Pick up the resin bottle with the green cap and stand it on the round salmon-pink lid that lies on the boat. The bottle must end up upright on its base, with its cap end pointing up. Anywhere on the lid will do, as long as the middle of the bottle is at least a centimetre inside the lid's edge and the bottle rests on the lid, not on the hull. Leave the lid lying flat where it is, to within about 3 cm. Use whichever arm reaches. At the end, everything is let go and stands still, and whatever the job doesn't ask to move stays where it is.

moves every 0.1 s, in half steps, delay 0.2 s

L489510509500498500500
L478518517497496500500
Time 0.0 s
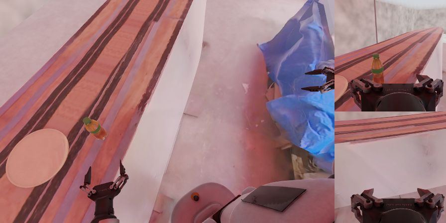C560 R654646380432560541551499586102e698617261 L443644289476527593597500525102e506651145

L466530529496494498500e444482500
L459534535496492498500e432476500
L458544537494492499500
L458540540496492498500
L459538542496490498500e434490523
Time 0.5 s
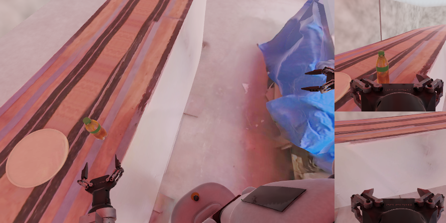C560 R654646380432560541551499586102e698617261 L434651296471530591595500530102e495649148

L459538542496490498500e428480521
L466536541496494498500
L470530536496494498500
L475522530496494498500e450484521
L488514517e457470503
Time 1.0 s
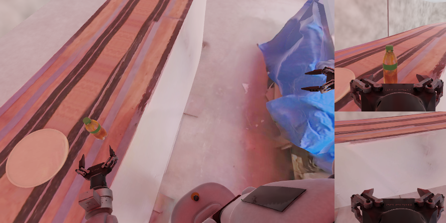C560 R654646380432560541551499586102e698617261 L426658306465533588593499537102e482648153

L491510515
L492512516498498501500
L489510516e469480509
L493508513e465470504
L491508512497498500500
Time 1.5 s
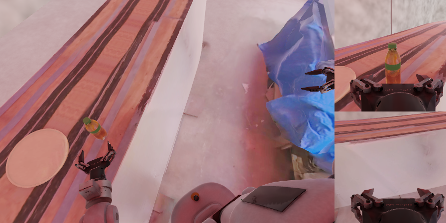C560 R654646380432560541551499586102e698617261 L422661311463534587592499539102e474646157

L494512512
L493506513e476484508
L493508511e472476504
L495504504
hold
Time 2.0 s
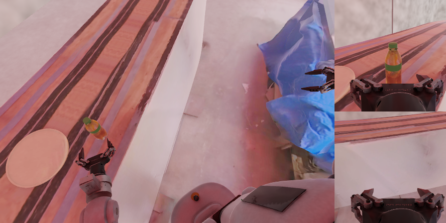C560 R654646380432560541551499586102e698617261 L420663314462535586592500540102e468642159

hold
hold
L489510521
L479520544
L470524553
L470526553500498500500
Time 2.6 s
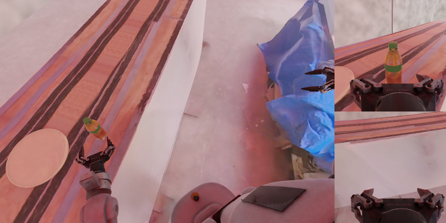C560 R654646380432560541551499586102e698617261 L419664317463535586592499540102e465641162

L474524551
L479524542e478506543
L482518532e479498534
L488512517
L491508515500498500484
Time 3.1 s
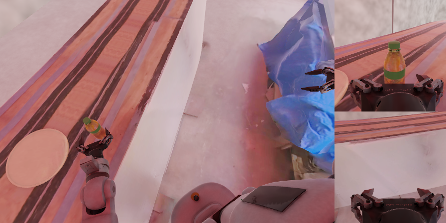C560 R654646380432560541551499586102e698617261 L414669329462534586591499541102e460646174

L493508518500498500484
L493510518499500498488
L492508516e487494515
L494506515e487494513
L493508513
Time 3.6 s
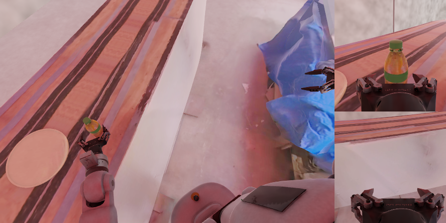C560 R654646380432560541551499586102e698617261 L411671334462535586591499541087e458647178

L494508512
L496506511
L499502506500500500460
L501502502500500500460
L504502502500500500460
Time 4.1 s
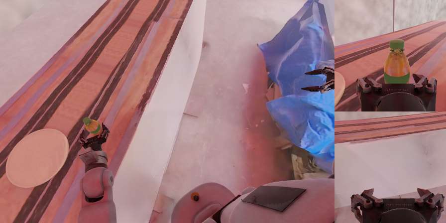C560 R654646380432560541551499586102e698617261 L410672336462535585591499541078e457647181

L501502502500500500460
L501502502500500500460
L501502502500500500460
L503502500500500500460
hold
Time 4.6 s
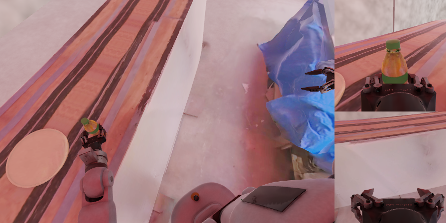C560 R654646380432560541551499586102e698617261 L410672336461535585591499541057e457647181

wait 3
L501484502
L500468500
L489448499500498500490
L474428495502496503490
L454432490502492503490e475464497
L442452484502490503490e474460495
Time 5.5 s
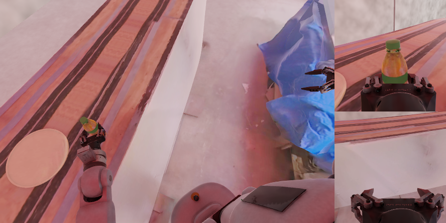C560 R654646380432560541551499586102e698617261 L409668335461537584591499542057e456645181

L434470480501490504490
L434484477500490503490
L429484477500490503490
L427482478501490502490
L427486478501490502490e484472499
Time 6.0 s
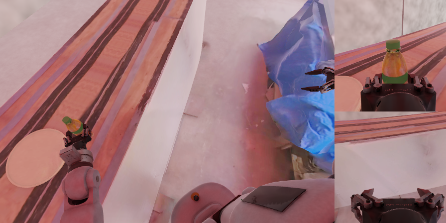C560 R654646380432560541551499586102e698617261 L394661330453536581587501550057e451639180

L427488478500490503490e483472501
L429490477500488503490
L432494477500488500490
L430494478501490502490
L427492478500490503490
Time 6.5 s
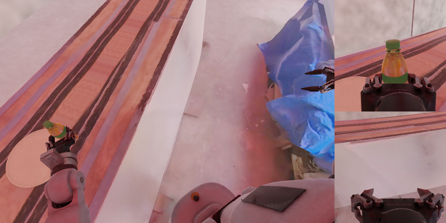C560 R654646380432560541551499586102e698617261 L378660325446537576582502558057e449635181

L428494475500490503490e488484507
L429494477500490503490e489484509
L429496477500490503490
L429496477501490502490
L430500476501488502490
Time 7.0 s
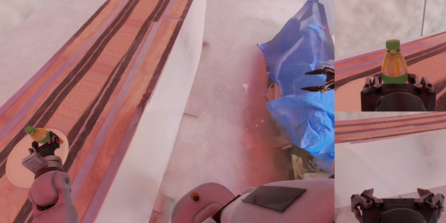C560 R654646380432560541551499586102e698617261 L361661319439537571577504564057e447634183

L432504477500488500490
L457500488500494500490
L463502488501494502490
L464506490
L460508488501494502490
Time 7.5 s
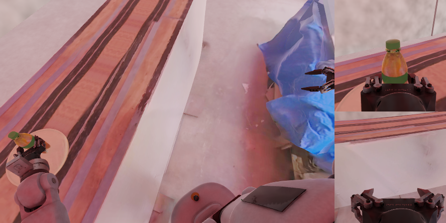C560 R654646380432560541551499586102e698617261 L349663315434537566572504569057e446634186

L473500491
L485504497
L489508499
L489512499
L490508500
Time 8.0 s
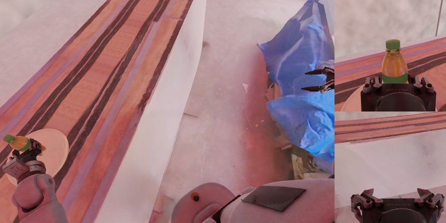C560 R654646380432560541551499586102e698617261 L342667313432536564570505571057e446635189

L490504500
L492504499
L492504499
L493502501
L496498501
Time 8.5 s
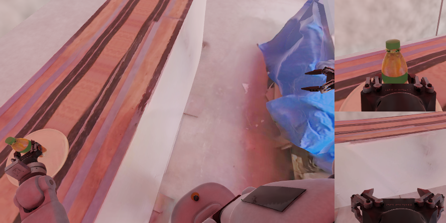C560 R654646380432560541551499586102e698617261 L341670312432536564570505571057e446636189

L497492502
L497490502
L497490502
L497490502
L498490504
L500490503
L498492501
L498494501
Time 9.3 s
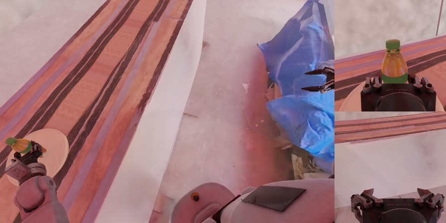C560 R654646380432560541551499586102e698617261 L340671312432536564570505571057e446636190

L498494501
L498494501
L498494501
L498494501
L500496500
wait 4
L500504500
L499510498
L499514498
L500520500
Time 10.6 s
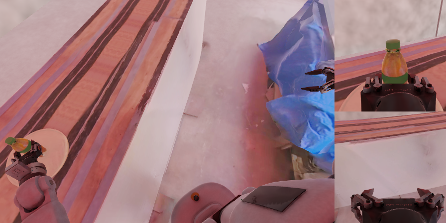C560 R654646380432560541551499586102e698617261 L340670312432535564570504571057e446637190

L501520502
L503520500
L503518500
L503522500
L503524500
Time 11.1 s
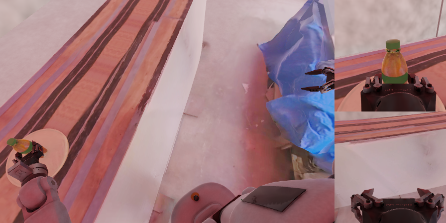C560 R654646380432560541551499586102e698617261 L340673313432535564570504572057e447637191

L500500500500500500490
L500500500
hold
L500506497
L500506497
L499506498500500500522
L500504500500500500522
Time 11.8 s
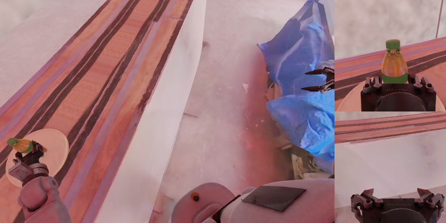C560 R654646380432560541551499586102e698617261 L340673313432534565570504572057e447638191

L502506499499500498520
L502508499499500498507
L502506499
L502506499
L502508499
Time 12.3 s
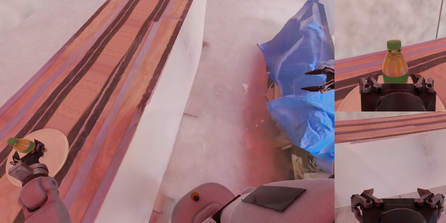C560 R654646380432560541551499586102e698617261 L339672313432533565570504572078e447638191

L502508499
L516498485499500498523
L529488472499500498523
L542466463497500500518
L551450461497502500506
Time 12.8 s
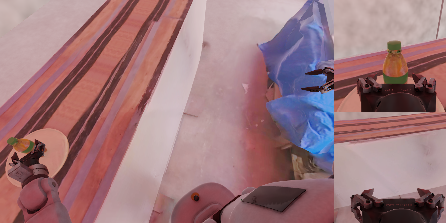C560 R654646380432560541551499586102e698617261 L342670310431533565569503572096e447635186

L553424461
L555414463
L537446482e505466461
L519488498e505500491
L507516499
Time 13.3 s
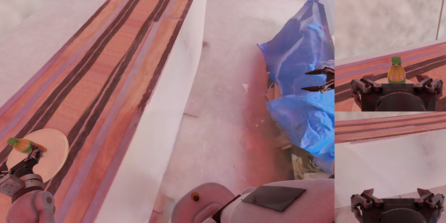C560 R654646380432560541551499586102e698617261 L351652301431532565570504572101e447624172

L503512498
L502510499
L502510499
L502510499
L502512499
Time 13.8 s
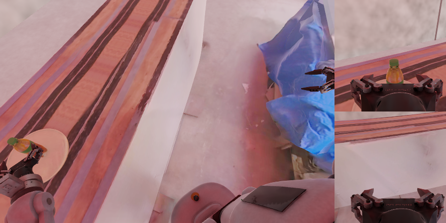C560 R654646380432560541551499586102e698617261 L352653301432533565570504571101e448624171

L502512499
L503512498
L503512498
L502512499
L502510499
L502512499
L503514498
L503512498
L502512499
L502512499
L500512497
L502514496
L503512498
L502512499
L502510499
L500510497
L500512497
L502512499
L503512498
L503512498
L502512499
L500510497
L500512497
L500512497
L500512497
L503512498
L503512498
L502510499
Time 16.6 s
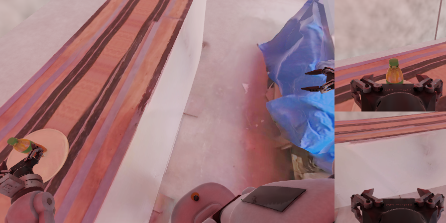C560 R654646380432560541551499586102e698617261 L352653301432533565570504571101e448624171

done
